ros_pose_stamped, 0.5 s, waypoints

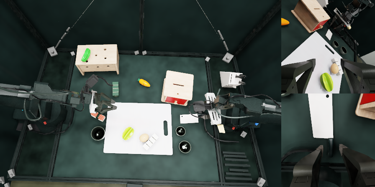R 24 -327 48, 0 22 -97, 100 9 2, 34. L 15 121 171, 1 -92 -38, -69 -29 67, 49. Camera -212 0 860, 38 0 -92, 3 -100 1
right_pose: {position: {x: 0.0243, y: -0.3274, z: 0.0478}, orientation: {x: -0.670, y: -0.734, z: -0.082, w: 0.077}}
right_gripper: {position: 0.0341}
left_pose: {position: {x: 0.0148, y: 0.1214, z: 0.1715}, orientation: {x: 0.774, y: -0.306, z: 0.211, w: 0.513}}
left_gripper: {position: 0.0494}

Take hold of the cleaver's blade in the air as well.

right_pose: {position: {x: 0.0239, y: -0.3360, z: 0.0186}, orientation: {x: -0.668, y: -0.737, z: -0.072, w: 0.072}}
right_gripper: {position: 0.0340}
left_pose: {position: {x: 0.0150, y: 0.1216, z: 0.1716}, orientation: {x: 0.774, y: -0.306, z: 0.211, w: 0.513}}
left_gripper: {position: 0.0481}
